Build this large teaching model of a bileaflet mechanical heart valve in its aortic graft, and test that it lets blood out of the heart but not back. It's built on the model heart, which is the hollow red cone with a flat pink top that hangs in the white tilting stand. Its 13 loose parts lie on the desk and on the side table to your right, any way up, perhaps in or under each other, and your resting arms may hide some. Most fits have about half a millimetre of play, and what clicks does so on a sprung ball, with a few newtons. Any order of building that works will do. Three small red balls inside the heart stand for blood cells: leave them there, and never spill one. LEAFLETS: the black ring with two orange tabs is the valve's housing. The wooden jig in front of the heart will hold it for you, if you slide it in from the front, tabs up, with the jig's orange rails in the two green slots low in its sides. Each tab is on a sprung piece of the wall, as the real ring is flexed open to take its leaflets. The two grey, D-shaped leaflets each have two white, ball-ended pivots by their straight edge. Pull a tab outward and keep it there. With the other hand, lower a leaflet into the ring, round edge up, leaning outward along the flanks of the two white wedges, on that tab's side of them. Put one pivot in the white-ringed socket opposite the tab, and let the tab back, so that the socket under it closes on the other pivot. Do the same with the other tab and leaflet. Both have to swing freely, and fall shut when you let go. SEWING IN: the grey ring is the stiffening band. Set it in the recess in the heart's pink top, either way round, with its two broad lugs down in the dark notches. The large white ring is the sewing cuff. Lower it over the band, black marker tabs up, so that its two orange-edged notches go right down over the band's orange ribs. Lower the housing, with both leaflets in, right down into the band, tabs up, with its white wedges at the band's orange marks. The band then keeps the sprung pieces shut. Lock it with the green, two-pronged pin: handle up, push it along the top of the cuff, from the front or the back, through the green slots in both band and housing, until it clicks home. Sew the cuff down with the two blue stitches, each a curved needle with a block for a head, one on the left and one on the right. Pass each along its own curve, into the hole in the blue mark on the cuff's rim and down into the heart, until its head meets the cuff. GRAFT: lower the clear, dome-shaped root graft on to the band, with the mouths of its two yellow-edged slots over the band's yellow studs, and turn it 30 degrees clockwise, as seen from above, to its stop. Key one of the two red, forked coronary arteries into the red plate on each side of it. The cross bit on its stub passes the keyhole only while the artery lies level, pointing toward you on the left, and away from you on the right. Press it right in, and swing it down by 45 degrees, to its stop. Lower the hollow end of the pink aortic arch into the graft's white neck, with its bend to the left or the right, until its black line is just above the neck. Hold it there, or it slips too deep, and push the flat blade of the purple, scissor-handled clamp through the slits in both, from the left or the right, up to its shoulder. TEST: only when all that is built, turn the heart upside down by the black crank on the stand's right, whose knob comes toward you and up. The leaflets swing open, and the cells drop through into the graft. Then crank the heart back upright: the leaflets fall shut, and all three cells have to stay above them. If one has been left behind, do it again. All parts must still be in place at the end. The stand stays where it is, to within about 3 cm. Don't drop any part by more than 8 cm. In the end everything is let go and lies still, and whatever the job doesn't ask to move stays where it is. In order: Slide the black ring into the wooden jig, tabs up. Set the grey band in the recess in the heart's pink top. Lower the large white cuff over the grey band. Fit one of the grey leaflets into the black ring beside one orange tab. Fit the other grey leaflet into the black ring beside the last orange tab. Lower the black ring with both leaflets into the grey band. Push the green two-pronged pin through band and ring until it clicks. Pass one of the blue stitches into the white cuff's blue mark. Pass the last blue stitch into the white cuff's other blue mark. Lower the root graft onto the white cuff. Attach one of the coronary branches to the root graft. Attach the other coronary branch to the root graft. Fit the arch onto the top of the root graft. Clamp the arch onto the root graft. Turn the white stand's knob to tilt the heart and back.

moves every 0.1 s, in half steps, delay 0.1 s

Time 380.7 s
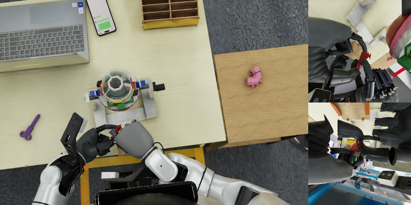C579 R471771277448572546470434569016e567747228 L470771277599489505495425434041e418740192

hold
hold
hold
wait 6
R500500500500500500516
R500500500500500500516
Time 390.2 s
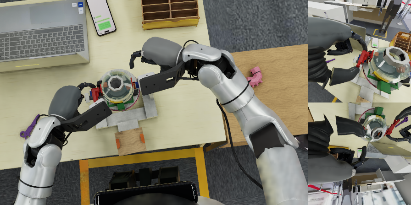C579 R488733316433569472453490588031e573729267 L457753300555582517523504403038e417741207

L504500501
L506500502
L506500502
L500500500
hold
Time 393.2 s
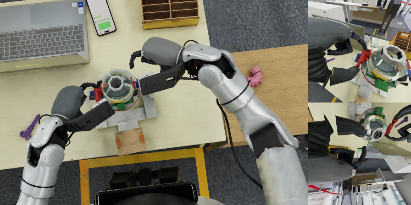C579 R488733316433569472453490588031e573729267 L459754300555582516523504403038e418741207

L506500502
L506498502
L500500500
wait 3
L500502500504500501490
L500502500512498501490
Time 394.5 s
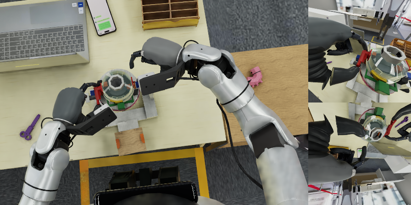C579 R488733316433569472453490588031e573729267 L459754301552580530524520405037e417741205

L500508497521500506490
L498510499521500506490
L500510500522500504490
L500508500522500504490
L500508500521500506490
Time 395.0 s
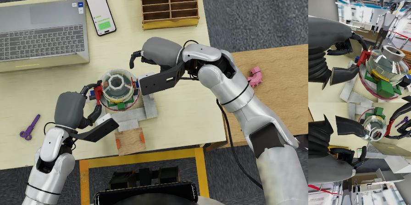C579 R488733316433569472453490588031e573729267 L459756302549574546523540411037e416741203

L499508502521500506490
L499508502522500504490
L500506503522500504490
L500506503521500506490
L501504506521500506490
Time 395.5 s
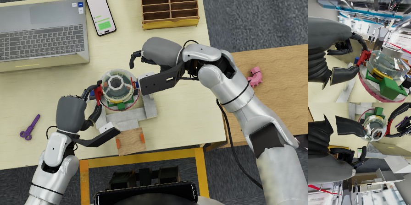C579 R488733316433569472453490588031e573729267 L459758302546566560520558421037e416741203

L501504506519500505490
L502502504516500502490
L500502503515500504490
L500502503512500504490
L502500504510500503490
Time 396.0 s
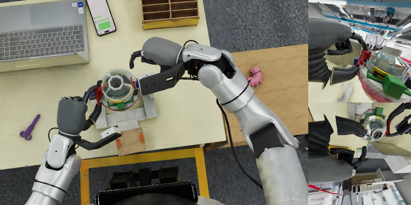C579 R488733316433569472453490588031e573729267 L459759302544557569518570431037e417741206

L502500504509500502490
L500500503509500502490
L500500503506500502490
L503498502
L503498500
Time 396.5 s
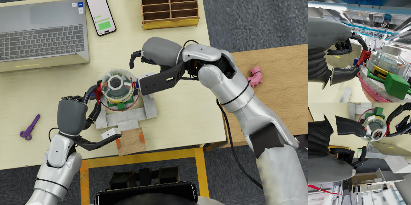C579 R488733316433569472453490588031e573729267 L458759303543554573516575435037e419741208

hold
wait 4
L503498500500500500514
hold
hold
L501504498500500500492
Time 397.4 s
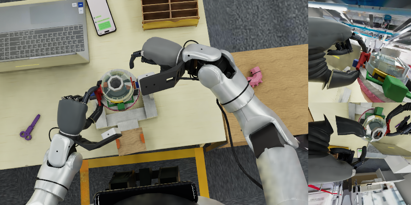C579 R488733316433569472453490588031e573729267 L458758303543553573517575436048e420741208

L501508498499500502490
L501508498497500500494
L501506498497500500494
L501506498497500500494
L499500504497500500514
L497494510499500502508
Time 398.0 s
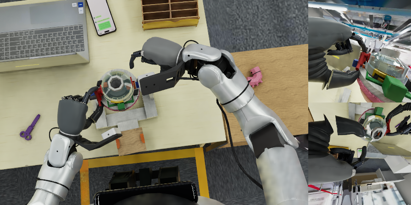C579 R488733316433569472453490588031e573729267 L459758303543552573517575436048e420741208

L491496505
L483500499
L477498494
L473494489
L473486479
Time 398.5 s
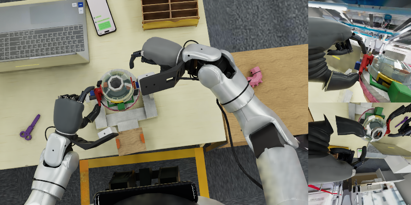C579 R488733316433569472453490588031e573729267 L456757303543553573516575436052e418741206

L473478469
L479482471
L482488478e503498467
L489492489e510500480
L499496494
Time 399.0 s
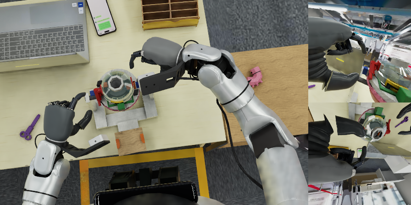C579 R488733316433569472453490588031e573729267 L451753298543554573516575436052e415741200

hold
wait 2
R515508504498504499500
R529516508497510498500
R560534511493518492500
R581548513493522489500
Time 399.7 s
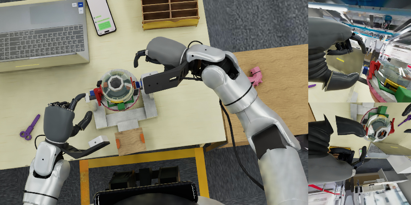C579 R494736318433570475459493591031e578731264 L451753297543553573516575436052e416741199

R599562514491526485500
R605566511491528483500
R608568508491526483500
R608570506491526483500
R607570503493526479500
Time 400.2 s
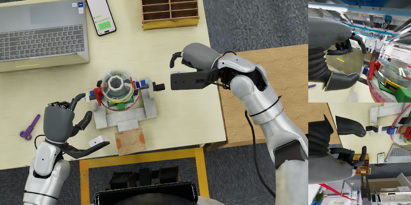C579 R518751321438577484479503598031e590733255 L451753297543553573516575436052e416741199

R608570498493524479500
R608568496493522479500
R609570494494522478500
R611568491496520476500
R612568486496520476500
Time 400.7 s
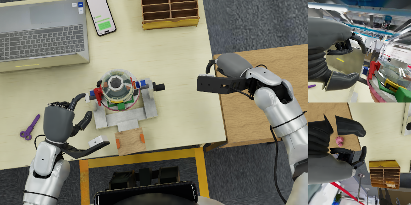C579 R545767321451587492501509600031e602732245 L451753297543553573516575436052e416741199

R614564485496520476505
R613562482494518475505
R616558479495516473500
R615556476497514475500
R616552472495514473500
